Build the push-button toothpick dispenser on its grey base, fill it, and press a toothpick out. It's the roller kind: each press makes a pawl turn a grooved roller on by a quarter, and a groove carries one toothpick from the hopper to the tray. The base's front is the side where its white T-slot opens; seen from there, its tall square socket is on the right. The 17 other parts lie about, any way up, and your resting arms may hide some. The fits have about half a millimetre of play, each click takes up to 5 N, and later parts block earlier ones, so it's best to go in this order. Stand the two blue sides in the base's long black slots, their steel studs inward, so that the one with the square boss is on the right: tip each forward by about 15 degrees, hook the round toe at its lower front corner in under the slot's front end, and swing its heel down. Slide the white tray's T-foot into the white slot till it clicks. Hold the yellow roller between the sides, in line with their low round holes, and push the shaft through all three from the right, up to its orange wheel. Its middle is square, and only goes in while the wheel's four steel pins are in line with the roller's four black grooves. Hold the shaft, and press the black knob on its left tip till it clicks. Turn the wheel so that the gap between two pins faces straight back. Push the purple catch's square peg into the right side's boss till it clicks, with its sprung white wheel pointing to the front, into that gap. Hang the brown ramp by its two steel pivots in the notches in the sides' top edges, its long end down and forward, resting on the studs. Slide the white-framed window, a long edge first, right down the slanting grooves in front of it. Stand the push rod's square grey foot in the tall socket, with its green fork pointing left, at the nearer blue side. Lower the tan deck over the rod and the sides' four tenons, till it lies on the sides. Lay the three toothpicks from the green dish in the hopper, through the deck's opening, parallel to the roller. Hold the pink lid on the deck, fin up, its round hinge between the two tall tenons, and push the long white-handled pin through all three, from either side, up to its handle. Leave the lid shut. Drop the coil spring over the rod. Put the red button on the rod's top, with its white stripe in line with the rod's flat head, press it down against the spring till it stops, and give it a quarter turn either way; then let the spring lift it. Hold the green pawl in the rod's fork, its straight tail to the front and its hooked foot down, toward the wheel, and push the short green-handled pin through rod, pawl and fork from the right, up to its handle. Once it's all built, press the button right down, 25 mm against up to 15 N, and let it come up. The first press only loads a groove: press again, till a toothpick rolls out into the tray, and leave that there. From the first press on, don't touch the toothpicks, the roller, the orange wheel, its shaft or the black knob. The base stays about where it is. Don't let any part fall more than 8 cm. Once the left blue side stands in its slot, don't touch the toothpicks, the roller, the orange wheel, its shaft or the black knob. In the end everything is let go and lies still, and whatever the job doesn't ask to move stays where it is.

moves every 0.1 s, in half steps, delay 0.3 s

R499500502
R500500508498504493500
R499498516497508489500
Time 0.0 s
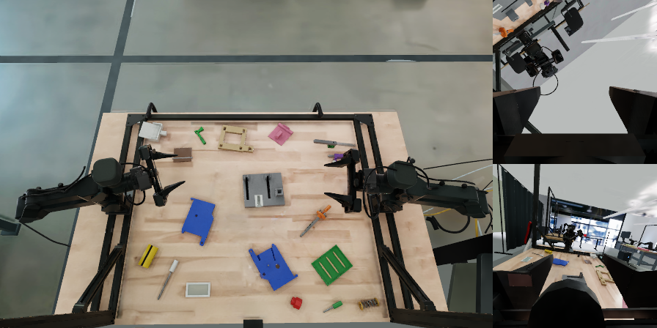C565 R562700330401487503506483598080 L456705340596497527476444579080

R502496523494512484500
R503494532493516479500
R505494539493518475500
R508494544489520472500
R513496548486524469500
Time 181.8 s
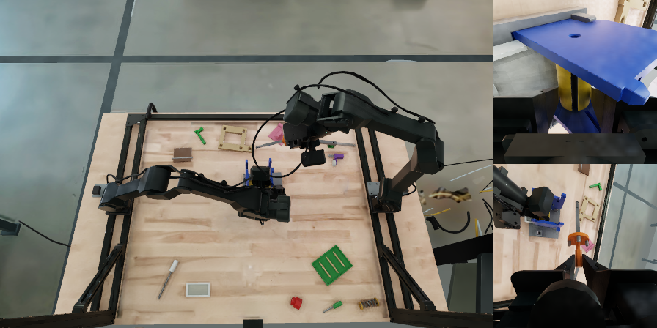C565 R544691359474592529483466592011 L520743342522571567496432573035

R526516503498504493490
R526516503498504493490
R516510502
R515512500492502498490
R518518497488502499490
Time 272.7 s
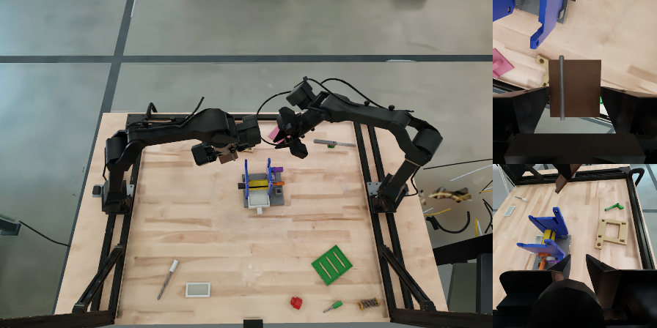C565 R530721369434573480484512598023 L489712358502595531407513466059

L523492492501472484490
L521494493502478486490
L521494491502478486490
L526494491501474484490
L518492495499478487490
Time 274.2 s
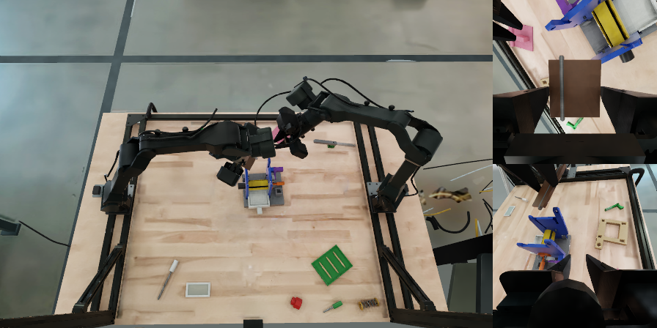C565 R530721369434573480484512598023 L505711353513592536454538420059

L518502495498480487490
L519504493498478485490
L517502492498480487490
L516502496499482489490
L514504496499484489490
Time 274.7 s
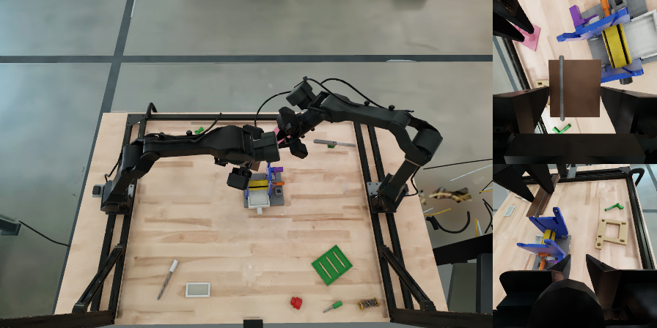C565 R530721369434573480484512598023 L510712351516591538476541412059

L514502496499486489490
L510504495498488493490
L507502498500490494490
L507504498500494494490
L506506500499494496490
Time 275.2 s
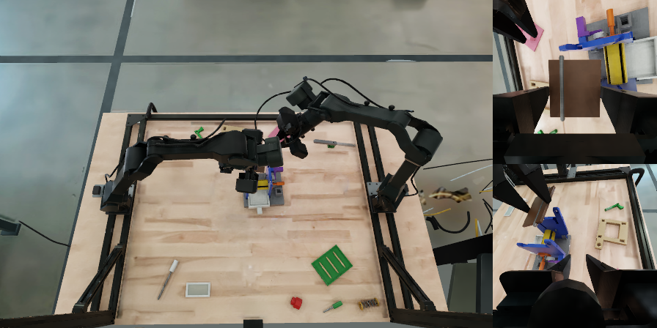C565 R530721369434573480484512598023 L513713350519590539492540409059

L506504500499494496490
L505504497499494496490
L505506497499494496490
L504504499501494496490
L506504500502494494490
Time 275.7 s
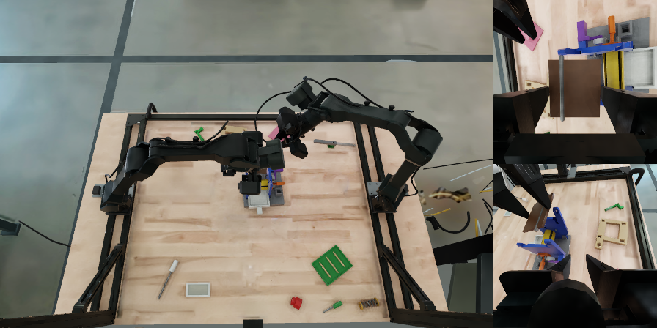C565 R530721369434573480484512598023 L514715350520590539499540408059

L506504500500494494490
L507504498499494496490
L505504497499494496490
hold
hold
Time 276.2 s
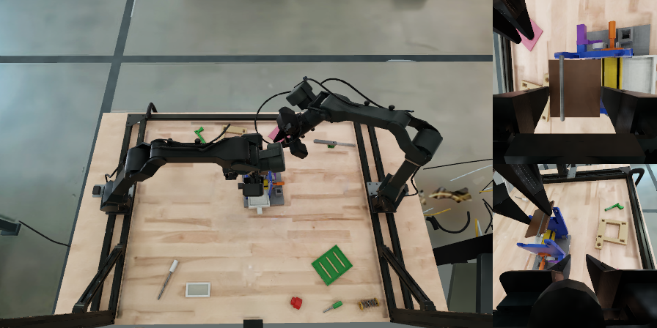C565 R530721369434573480484512598023 L516717349521590539505539408059

L500496500
L500496500
hold
hold
hold
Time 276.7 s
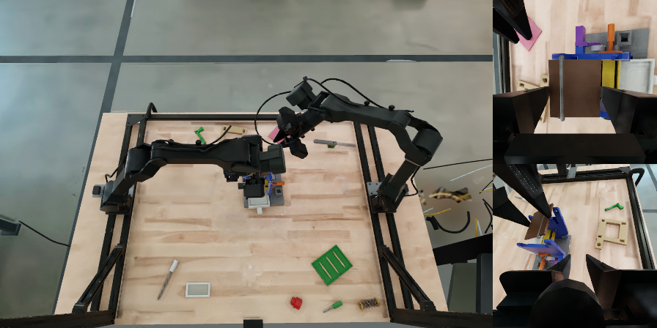C565 R530721369434573480484512598023 L516718349521589539508539408059

L499506502500500506490
L499514502501502511490
L500518500501502513490
L500518500501502513490
L500512500500502506490
L500512500
L504510501
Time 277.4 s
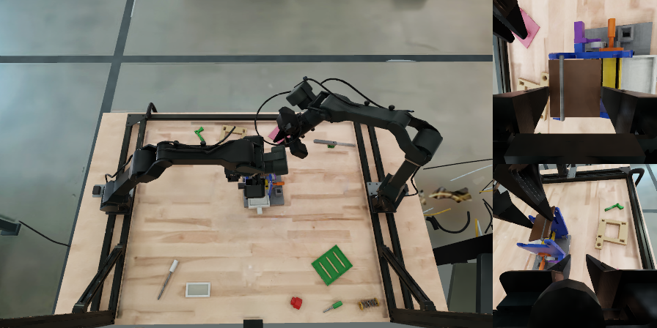C565 R530721369434573480484512598023 L516720349516590540505539408059

L506506500
L504506501501500496490
L502508501500500492490
L500510500501500488490
L498508499502500486490
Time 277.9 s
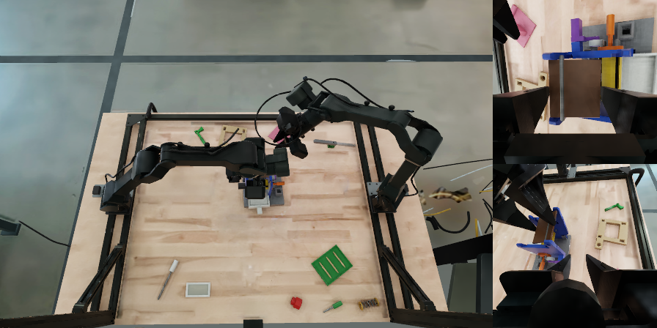C565 R530721369434573480484512598023 L516723349514591540503540408059

L498504499500500492490
hold
hold
hold
hold
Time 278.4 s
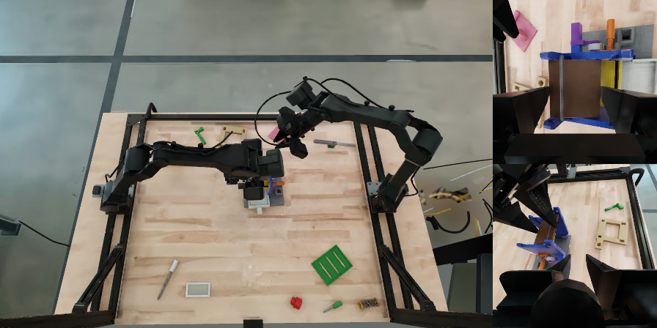C565 R530721369434573480484512598023 L516724349522589541507540409059

hold
L500510500
L499518502
L499522502
L500518500
L500516500
L500508500
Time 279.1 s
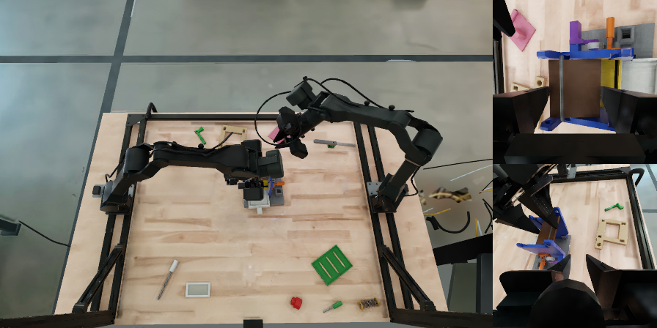C565 R530721369434573480484512598023 L516726349522589540507540409059

L500508500
L500510500
L500512500
L500514500
L500508500
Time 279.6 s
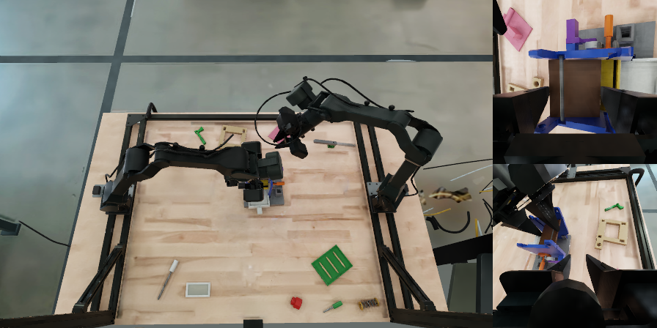C565 R530721369434573480484512598023 L516729349522589540507540409059

L500506500
hold
hold
hold
L500502500498500501514
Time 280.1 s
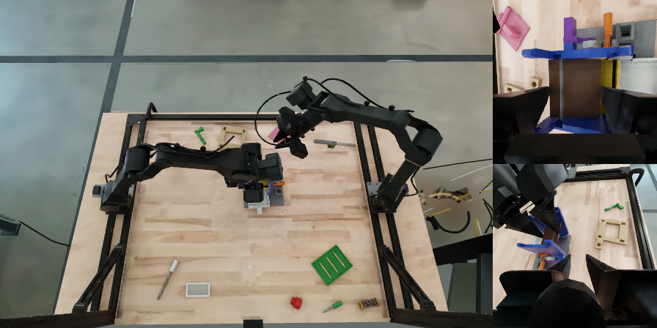C565 R530721369434573480484512598023 L516731349522589540507540409059

L500500500499500502505
hold
hold
hold
hold
hold
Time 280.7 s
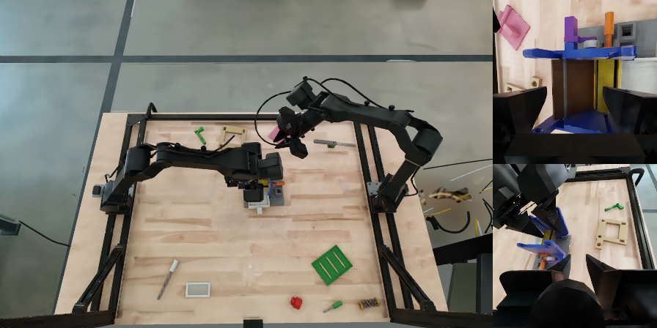C565 R530721369434573480484512598023 L516731349521589540507540408064

L492478491
L487454480
L492462483
L497488495
hold
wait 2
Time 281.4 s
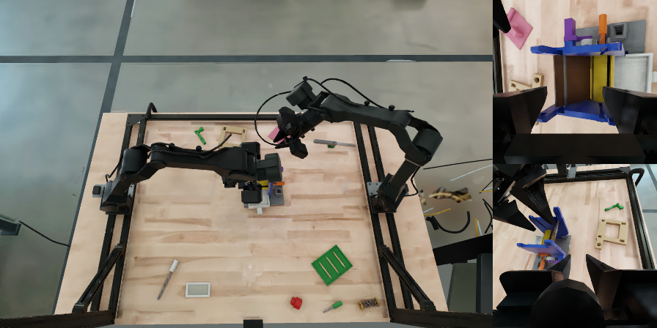C565 R530721369434573480484512598023 L515725346522589540506540408064

hold
L498474499
L498450499
L500434500
L498438499
L498462499
L498488499
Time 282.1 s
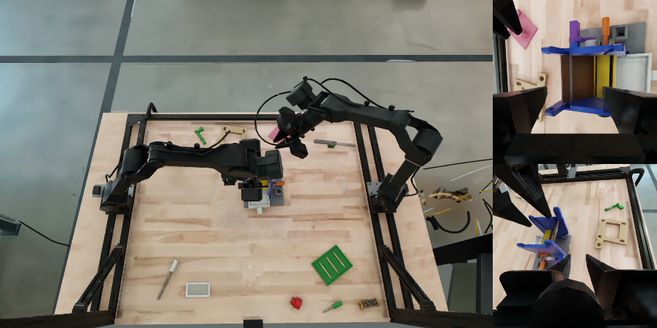C565 R530721369434573480484512598023 L515720347521589540506540408064

hold
hold
hold
hold
L501500498
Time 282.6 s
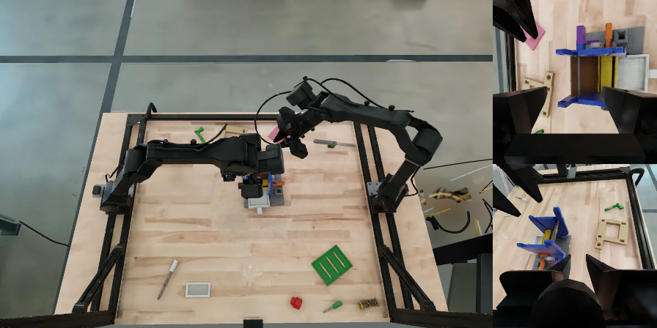C565 R530721369434573480484512598023 L515712347521589540506540408064

L503504488502508501500
L505506476503516503500
L505510460504526507500
L505516447507534510500
L502518436509542511500
L500520427511548512500
L498522418513554514500
L495526409515560515500
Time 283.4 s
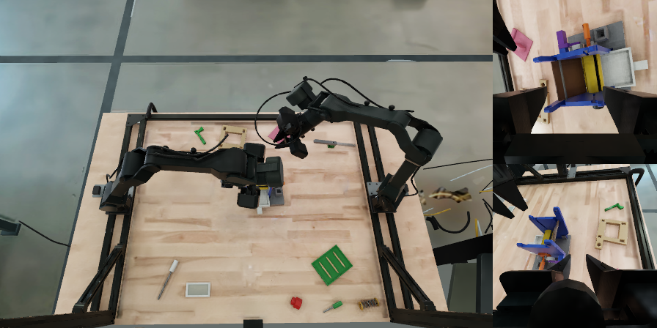C565 R530721369434573480484512598023 L516715338525589539486543411064

L488528403516564515500
L481532399518568516500
L473534399520572516500
L468534395522574517500
L459536395525576515500
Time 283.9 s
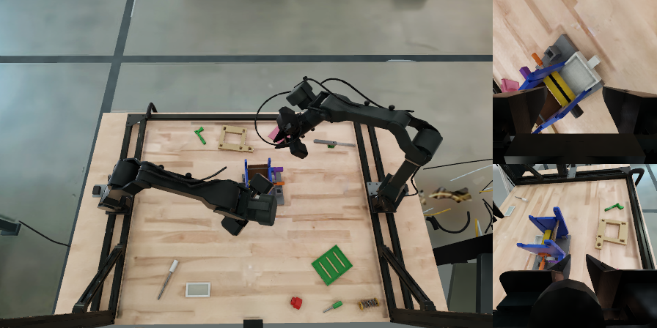C565 R530721369434573480484512598023 L514722315532588534440547435064

L452536397525578515500
L447538402525580513500
L440536406526578512500
L434536412526578512500
L431536420528576510500
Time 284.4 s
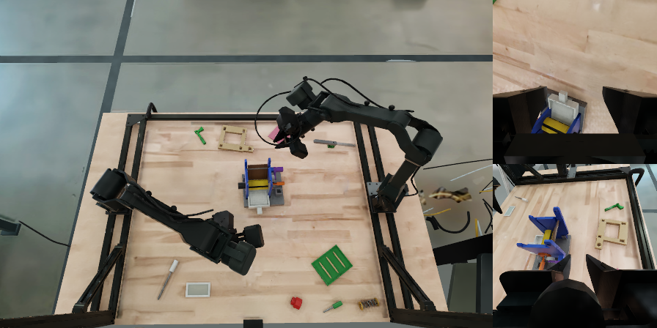C565 R530721369434573480484512598023 L505730291540587528411544489064

L430536426527576508500
L427536435527572508500
L427532442526570505500
L429530451524566505500
L431528459522562502500
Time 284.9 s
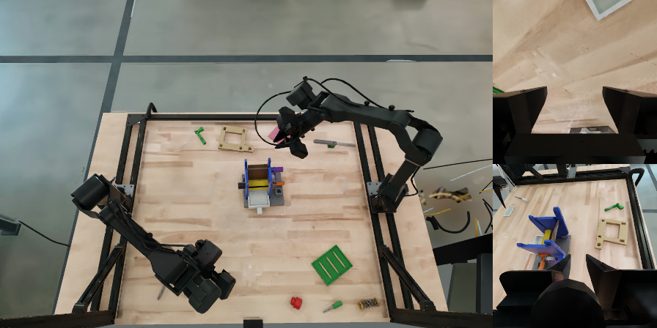C565 R530721369434573480484512598023 L487739270547587517423530556064

L437526465522556502500
L442524471520550502500
L448520477518544501500
L457516484515538500500
L466512488511530499500
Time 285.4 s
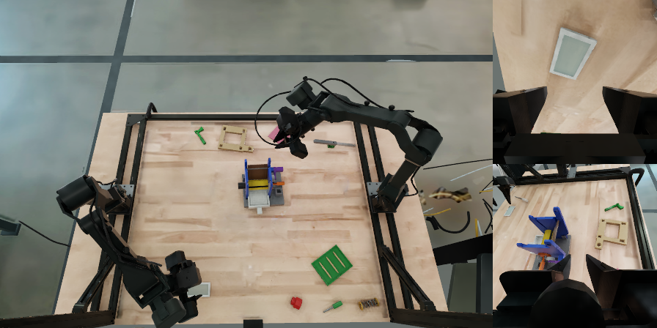C565 R530721369434573480484512598023 L468747258550586506470511595064

L475510493508522500500
L487504496504512499500
L495502496
L499500498
hold
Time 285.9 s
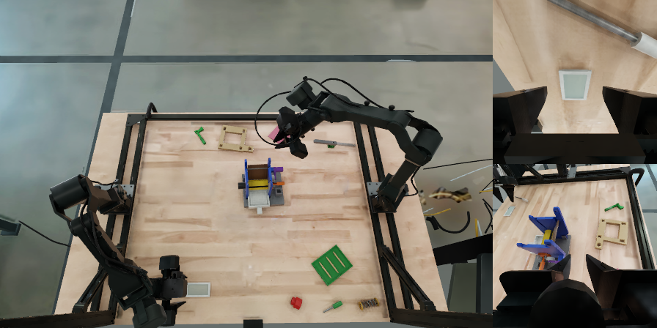C565 R530721369434573480484512598023 L459750255551586501497501600064

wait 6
R489476472509494496500
R478432417523486492500
R481416401527484493500
R493450446516492496500
R499488489
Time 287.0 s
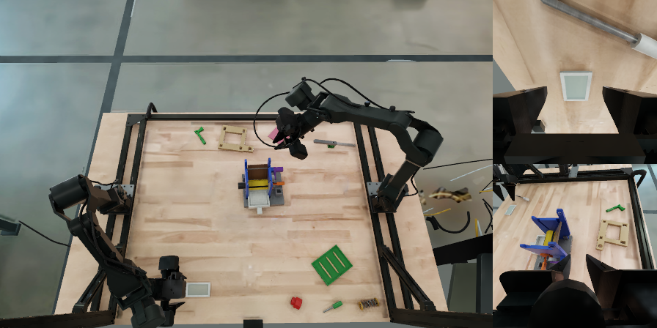C565 R529717365436575481481508598023 L458750255551586501498501600064

hold
hold
hold
R493502496502498501500
R477504487509496498500
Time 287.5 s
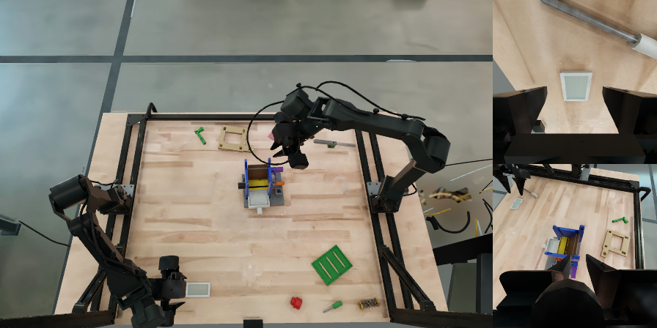C565 R527709355439578485475499597023 L458750255551586501498501600064

R452506470517494499500
R429508451523490498500
R412510429529488500500
R400510405532488505500
R398506377535488510500
R403504358536488512500
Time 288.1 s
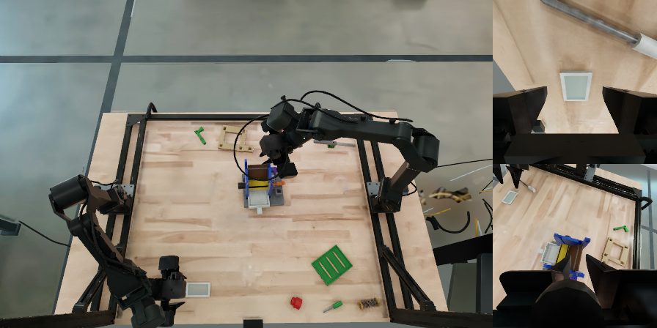C565 R516711348441580492469487594023 L458750255551586501498501600064

R415500340535488516500
R432498329529490521500
R451496328524492524500
R471498338521492521500
R488498361515494519500
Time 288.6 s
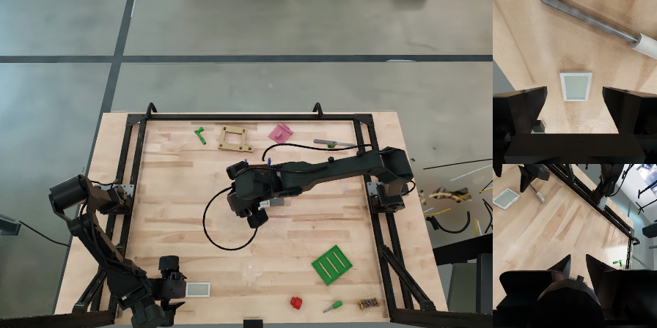C565 R493714314433574508461456580023 L458750255551586501498501600064

R497494393510496515500
R502496436505498510500
R500498477
hold
hold
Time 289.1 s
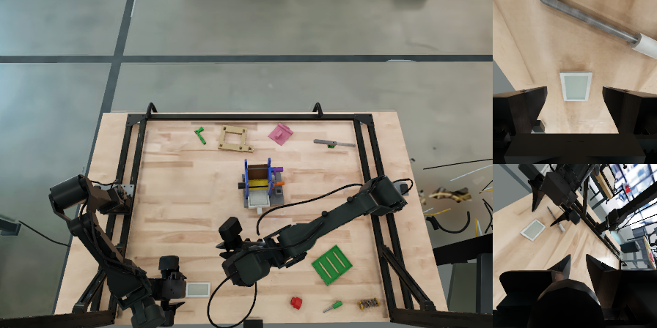C565 R487714280422561514464438569023 L458750255551586501498501600064

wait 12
L504508501
L508516502
L510518503
L508518502
L504512499
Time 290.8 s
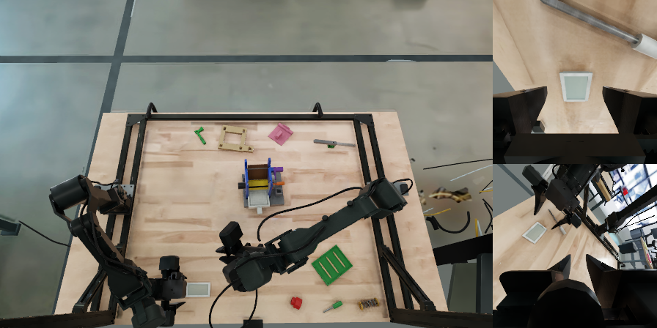C565 R487713278421560514465437569023 L458751255551586501498501600064

L504510499
L504510499
L504512501
L504510501
L504508499
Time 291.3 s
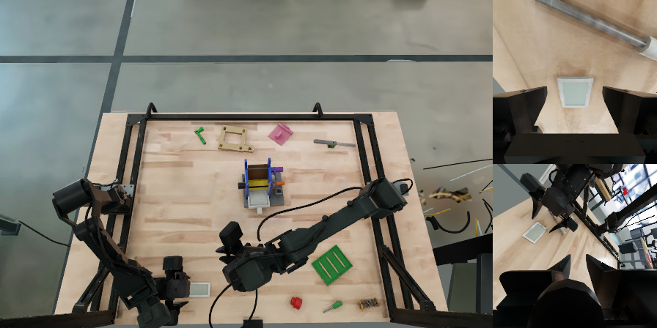C565 R487713278421560514465437569023 L460755255551586501498501600064

L504508499
L504508499
L502504501
hold
L500502500501500502460
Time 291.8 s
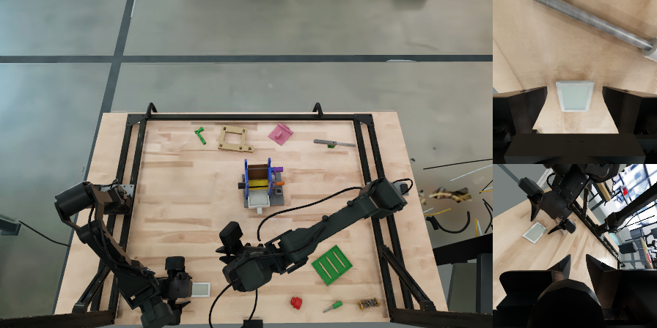C565 R487713278421560514465437569023 L461757255551586501498500600064

L500502500499500502460
L498502499500502500460
L498502501502500501460
L500502500502500501460
L499500502500500500460
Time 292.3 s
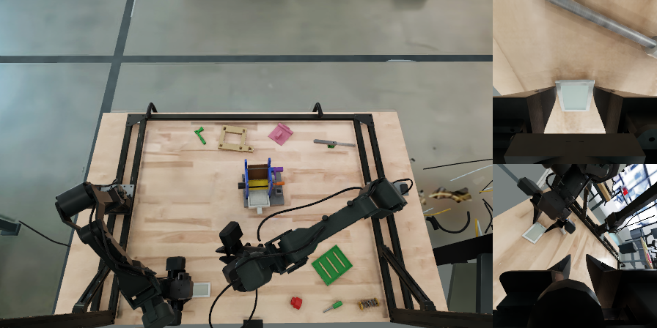C565 R487713278421560514465437569023 L462757255551586500498501600042

hold
hold
hold
hold
hold
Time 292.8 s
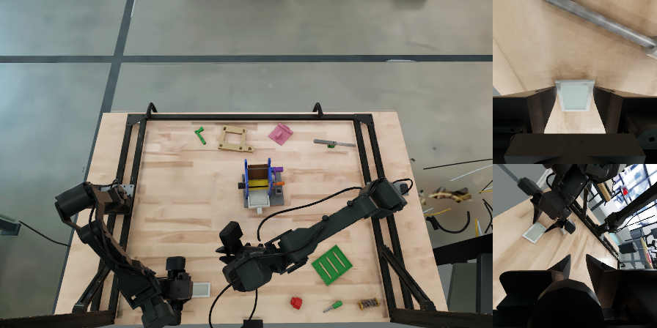C565 R487713278421560514465437569023 L462757255551586500498501600042

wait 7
R509496505490508499500 L500488500
R516492509480516498500 L498478499
R515494504480514498500 L501476496
R510496503485510500500 L508474500495498495490
R506498502490508499500 L512472510495496490490
R505498504490510499500 L513472514493494488490
R505500504490510499500 L513472514493494488490
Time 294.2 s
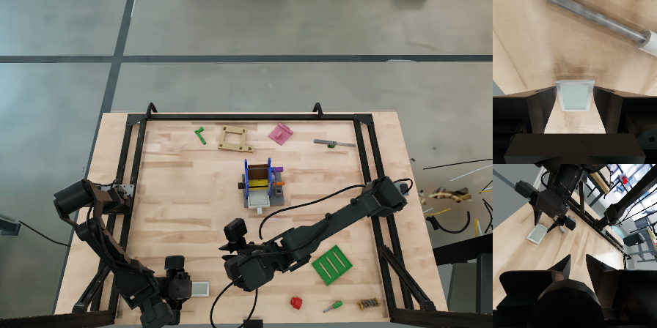C565 R490712279423562515471445578023 L461754256550586501498500600042

R505500504489508501500 L511472512493496488490
R503500503492506500500 L510474509495496488490
R505500505490508499500 L513478514495494488490
R505500504488510499500 L514478516494492486490
R505502505487512501500 L515478519492492483490
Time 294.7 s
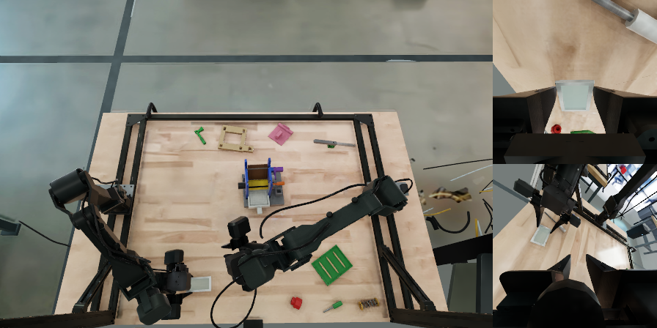C565 R491712280424563516478452585023 L464748259558582499495505600042

R505500505487512501500 L515478519492492483490
R503500503490508499500 L513484514493494488490
R505500505490510499500 L512484516493492488490
R505498504487512501500 L514480516492492485490
R505502505485514500500 L517478520492490483490
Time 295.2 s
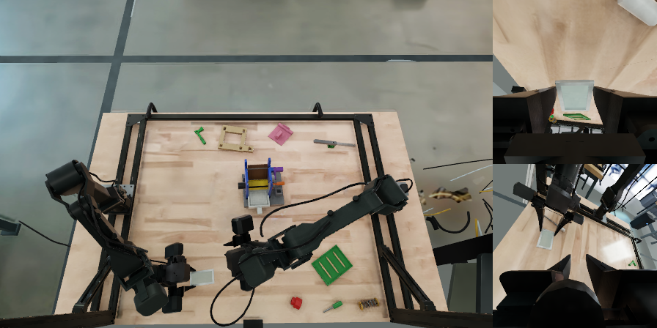C565 R492713281426565517486460591023 L467744263567574499490510599042

R507502506485514500500 L517480521492490483490
R503500505492508500500 L511486512495494488490
R503500503492508500500 L511486512495492488490
R505500505489510501500 L514482516492490485490
R505504505485514500500 L518480524490488483490
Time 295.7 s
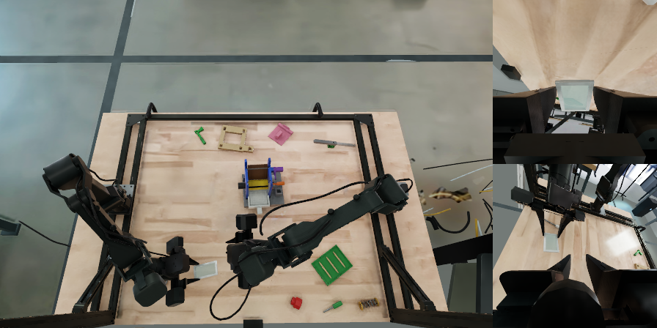C565 R493713283428567518496470595023 L470741268575566500485517597042

R505502505485514500500 L517482521492490483490
R505502505487514501500 L517482521492488483490
R505502505487514501500 L517482521492488483490
R507502506485514500500 L516482523492488485490
R505502505485514500500 L515482521492488485490
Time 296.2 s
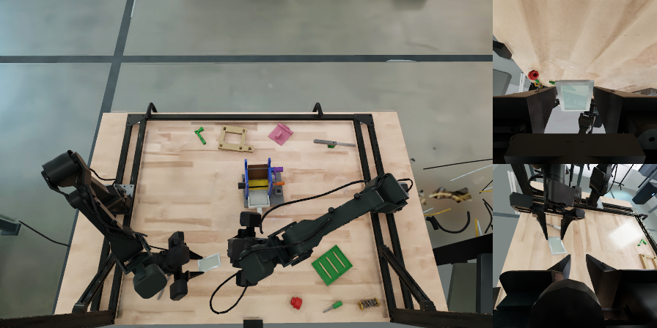C565 R494713284429568519505478597023 L473738272581558502480524595042

R504500507487514501500 L515484521492486485490
R504500507487514501500 L517484521490486483490
R504500507485516500500 L519484522490486483490
R505502505487514501500 L515486521494488486490
R503500505487514501500 L515486521494488486490
